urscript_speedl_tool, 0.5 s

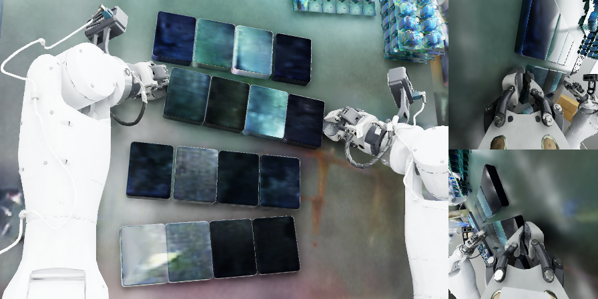R 386 843 341, -40 72 56, 65 66 -39, 0. L 72 845 388, 56 72 41, 73 -66 17, 0. Camera 860, 20 93 29, 98 -21 0

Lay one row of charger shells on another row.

speedl(in_tool([-0.014, -0.033, -0.033, 0.00, -0.01, -0.02]), a=5) # right
rq_move(255) # right
speedl(in_tool([-0.013, 0.025, -0.041, 0.00, 0.02, -0.01]), a=5) # left
rq_move(255) # left
